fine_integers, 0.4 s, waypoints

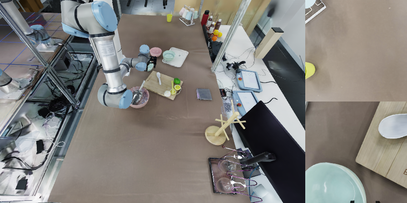R 298 -91 64, 0 32 -95, -1 -95 -32, 34. L 469 805 271, 11 4 -99, -20 -98 -6, 88. Camera 408 -1129 1009, -2 57 -82, 100 5 1
29820,-9059,6411,-28194,123,48,3418,46911,80509,27088,-30745,3127,-1624,8760

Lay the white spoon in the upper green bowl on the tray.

31872,-10865,11214,-28267,402,32,3432,46912,80510,27089,-30745,3127,-1624,8760
